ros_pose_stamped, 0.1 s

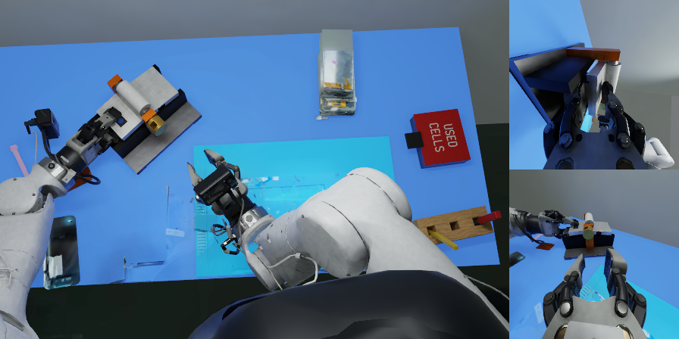R 459 86 108, 88 47 -6, 48 -88 0, 36. L 590 242 77, 67 -72 -21, 14 -15 98, 21. Camera 191 26 1005, 25 -5 -97, -19 -98 0
right_pose: {position: {x: 0.4589, y: 0.0865, z: 0.1078}, orientation: {x: -0.704, y: -0.178, z: -0.666, w: 0.168}}
right_gripper: {position: 0.0355}
left_pose: {position: {x: 0.5895, y: 0.2424, z: 0.0770}, orientation: {x: 0.723, y: 0.283, z: 0.232, w: 0.586}}
left_gripper: {position: 0.0207}

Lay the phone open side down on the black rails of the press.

right_pose: {position: {x: 0.4588, y: 0.0866, z: 0.1077}, orientation: {x: -0.704, y: -0.178, z: -0.666, w: 0.169}}
right_gripper: {position: 0.0353}
left_pose: {position: {x: 0.5924, y: 0.2365, z: 0.0732}, orientation: {x: 0.726, y: 0.283, z: 0.231, w: 0.583}}
left_gripper: {position: 0.0139}
